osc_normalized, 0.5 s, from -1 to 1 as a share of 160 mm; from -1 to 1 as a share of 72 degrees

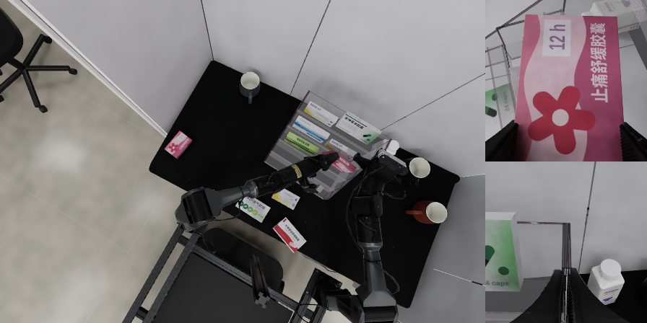R 477 -159 313, 90 -8 -42, -9 -100 0, 2. L 416 -38 230, 78 -60 -19, -2 28 -96, 62. Camera 136 145 1065, 15 8 -98, 47 -88 0

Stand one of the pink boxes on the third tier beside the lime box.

[0.000, 0.000, 0.000, 0.000, 0.000, 0.000, 1.00, 0.024, 0.009, -0.176, -0.003, 0.030, 0.006, -0.11]
